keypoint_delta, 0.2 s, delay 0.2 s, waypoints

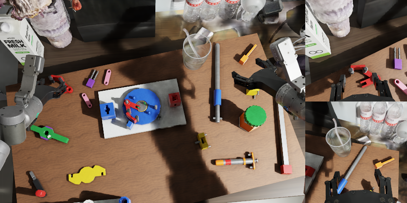R 255 816 368, -42 58 70, 87 3 50, 72. L -304 933 372, 11 70 70, 99 0 -16, 57. Camera 1042, 0 95 32, 100 0 0

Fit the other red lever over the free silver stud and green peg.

L503515513504501499495501500
